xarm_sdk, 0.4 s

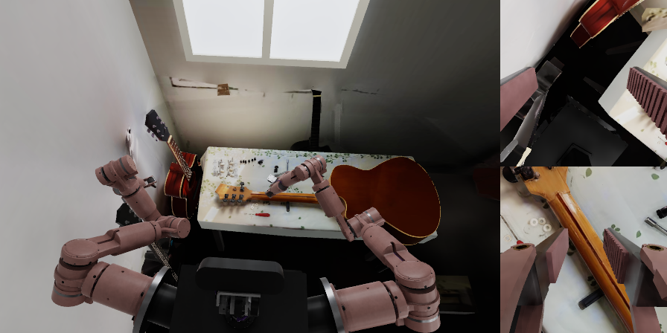R 485 -79 101, 26 28 -93, 84 -54 7, 35. L 389 435 197, 31 -1 -95, 63 -75 21, 81. Camera -105 -20 1252, 52 3 -85, 6 -100 0
right.set_servo_cartesian([485.3, -79.4, 101.0, 175.4, -21.7, 59.1])
right.set_gripper_position(363)
left.set_servo_cartesian([389.4, 435.2, 197.1, 167.4, -12.7, 42.8])
left.set_gripper_position(844)

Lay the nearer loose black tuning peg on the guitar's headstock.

right.set_servo_cartesian([561.4, -109.1, 89.3, 177.7, -32.0, 39.3])
right.set_gripper_position(374)
left.set_servo_cartesian([389.6, 435.0, 197.1, 167.4, -12.7, 42.7])
